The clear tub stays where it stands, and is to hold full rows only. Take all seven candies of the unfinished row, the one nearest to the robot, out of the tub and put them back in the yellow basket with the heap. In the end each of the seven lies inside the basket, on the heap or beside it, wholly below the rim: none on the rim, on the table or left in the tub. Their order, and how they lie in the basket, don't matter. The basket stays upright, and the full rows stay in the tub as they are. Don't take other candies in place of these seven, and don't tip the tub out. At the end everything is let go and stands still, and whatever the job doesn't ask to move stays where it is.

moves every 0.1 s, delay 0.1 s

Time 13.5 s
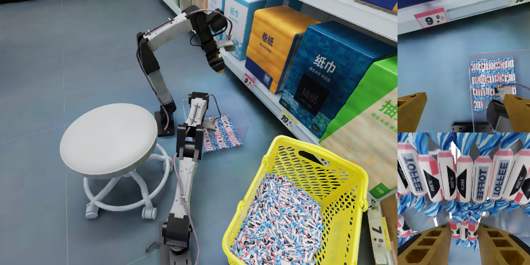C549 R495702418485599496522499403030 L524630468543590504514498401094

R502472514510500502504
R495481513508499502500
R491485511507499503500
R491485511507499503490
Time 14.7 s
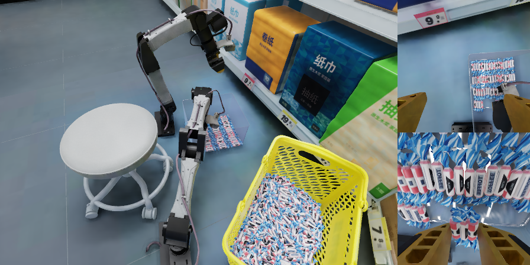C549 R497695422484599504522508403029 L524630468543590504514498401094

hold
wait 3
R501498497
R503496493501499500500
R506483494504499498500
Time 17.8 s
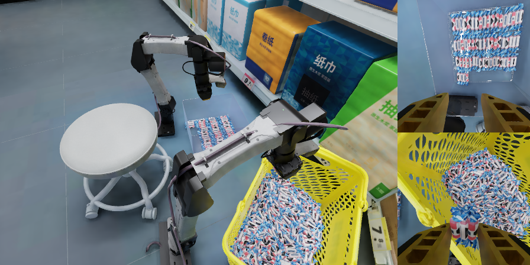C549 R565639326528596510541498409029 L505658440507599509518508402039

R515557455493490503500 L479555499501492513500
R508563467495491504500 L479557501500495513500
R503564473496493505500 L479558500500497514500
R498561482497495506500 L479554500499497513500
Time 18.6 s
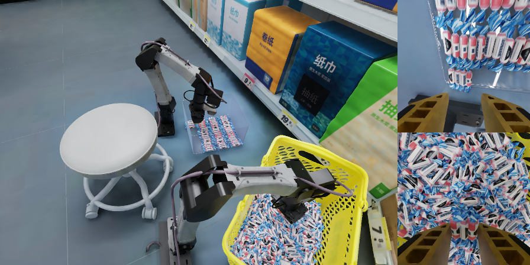C549 R572677312518598504550494414029 L493692440482598510520514403039

R494530493499500505500 L489520501500499505500
R495519494500500503514 L493512501
R495512494500500502514 L495506501
R495508494500500501508 L497503500
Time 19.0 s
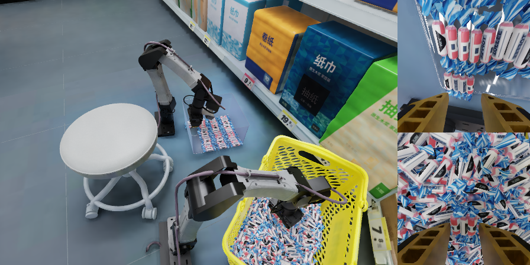C549 R572683312515599503551495414042 L491696441479597511520515403039

R495507495 L498503500
R495507495 L498503500
R495506495 L498502500
R496504496 L498502500
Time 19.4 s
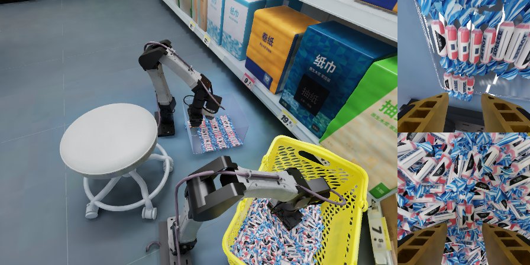C549 R571685311514599503550495414042 L491697441479597511520515403039

R498501498
hold
hold
R500498500
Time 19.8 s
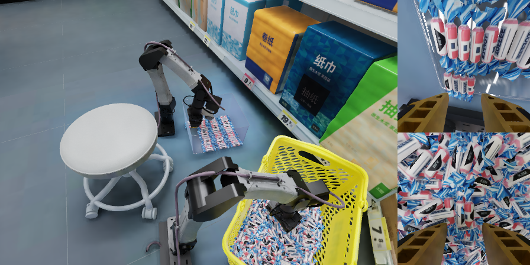C549 R570686311513599503551496414042 L491697441478597511520515403039

R500498500
R500498500
R500497500
R500497500
R500497500
R500498500
hold
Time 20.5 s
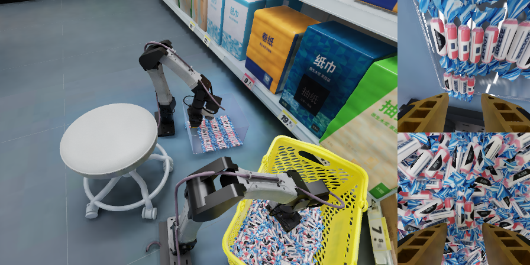C549 R570685311514599503550495414042 L491697441478597511520515403039

hold
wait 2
L499503500
L498506500499500500500
L497508500
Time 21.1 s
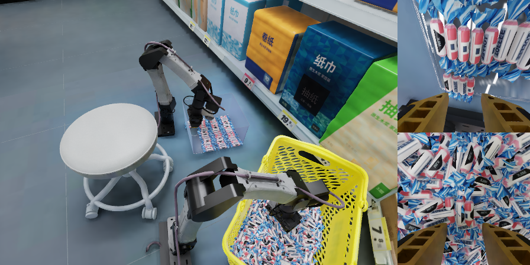C549 R570685311514599503550495414042 L490698441479597510521515403039

L497506500
L497505500499500501500
L498506500
L498506500499501501500
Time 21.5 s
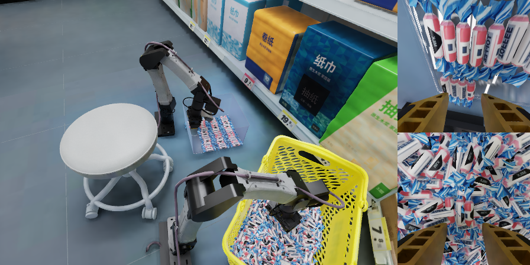C549 R570685311514599503550495414042 L490700441478597509521514403039

L498503500
hold
hold
hold
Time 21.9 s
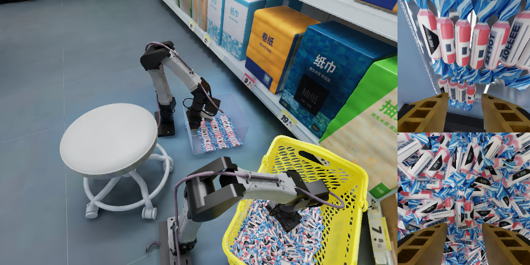C549 R570685311514599503550495414042 L489701441478597509521514403039

L501501500
L501502499
L500503499
L500503500
L499503500
L500504499
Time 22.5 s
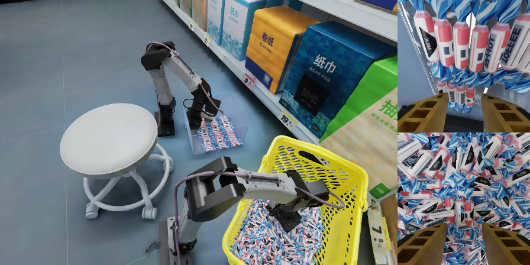C549 R570685311514599503550495414042 L489702441478597509521514403039

L500504499
L500505498
L500505498
L499505499
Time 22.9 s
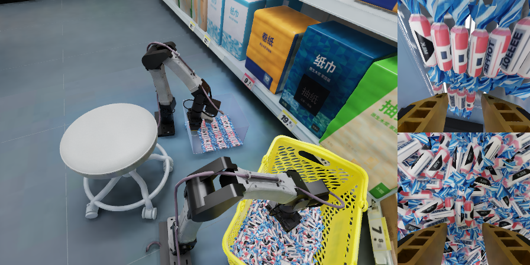C549 R570685311514599503550495414042 L490703441478597509521514403038

L499505499500500501494
L498505499500500501494
L498505498
L498504499500501501500
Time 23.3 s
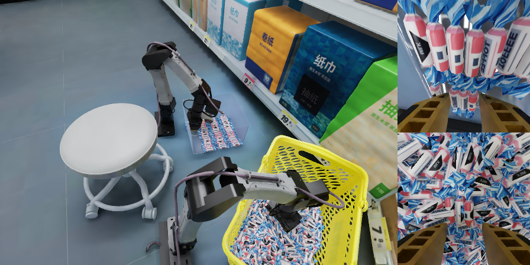C549 R570685311514599503550495414042 L490703440478597508522513403033

L499505497499500501500
L499505494498500501500
L500505492497500500500
L501505490497500500500
L501505489496500500500
L501505489496500500500
L501505489496500500500
L501505489496500500500
L501505489496500500500
L501505489496500500500
L501505489496500500500
L501505489496500500500
L501505489495500500500
L501505489495500500500
L500505489495500500500
L501505489495500500500
L501505489495500500500
L501505489495500500500
L501505489495500500500
L500503490496500501500
L499501491496500501500
L500500490496500500500
L500500488495500500500
L501500487495500500500
L501500486495500500500
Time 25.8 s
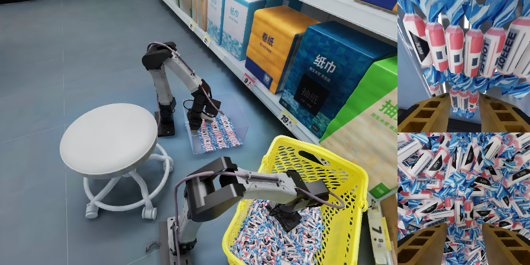C549 R570685311514599503550495414042 L490703440478597508522513403032

L502500483495500500500
L502500482495500500500
L503500480496499500500
L504500478495499500500
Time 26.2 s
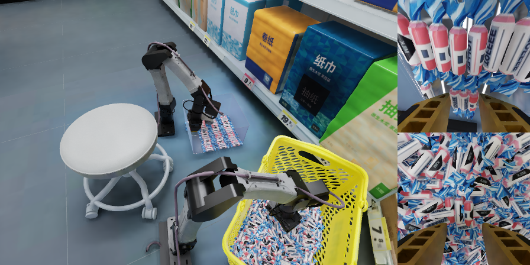C549 R570685311514599503550495414042 L490703436479598506521510403032

L505500475495498500500
L506500473495498499500
L507500471494498499500
L506500472494498499500
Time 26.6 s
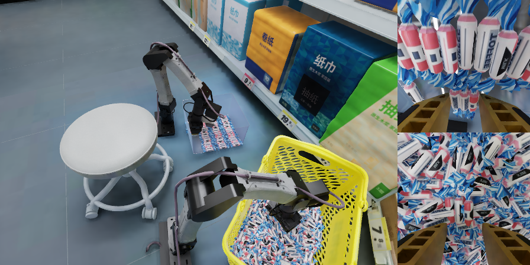C549 R570685311514599503550495414042 L492704430481598504521508403032

L505500478495498500500
L504500480496498500500
L504500482497499500500
L503500482497499500500
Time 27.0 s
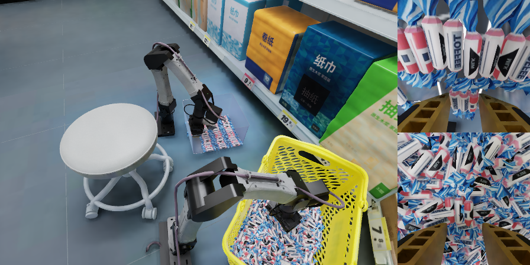C549 R570685311514599503550495414042 L493704427481598501522506403032

L503500485497499501500
L503500485497499501500
L503500484497500500500
L503500485
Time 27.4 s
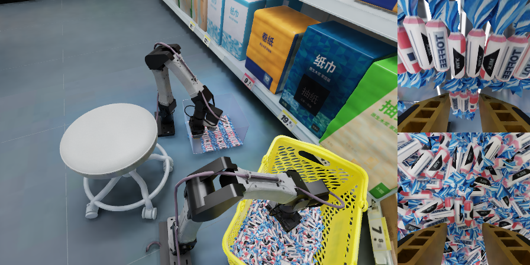C549 R570685311514599503550495414042 L494704424481598500523505403032

L502500487
L502500488
L502500489
L501500491
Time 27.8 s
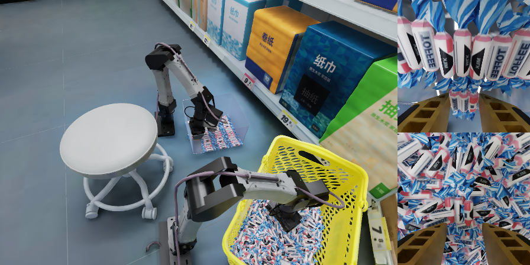C549 R570685311514599503550495414042 L494704423482598500523504403032

L501500492
L501500492
L501500492
L501500492
L501500492
L501500492
L501500492
L501500492
L501500492
L501500492
L501500492
R500487500501500499500 L501499493
R500475500501500498500 L501498493
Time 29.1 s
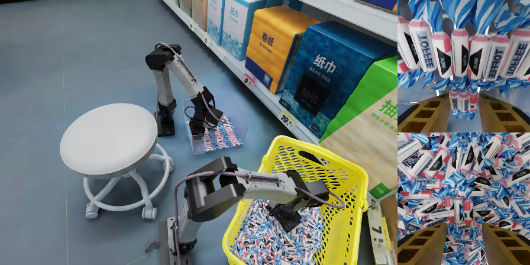C549 R570685311514599503550495414042 L494704422482598499523504403032

R501450503502500495500 L501497492498501501510
R506430507503501490500 L501495492498501501510
R506415514504501487500 L503486495498501499506
R502411520505502487500 L507478497499501496500
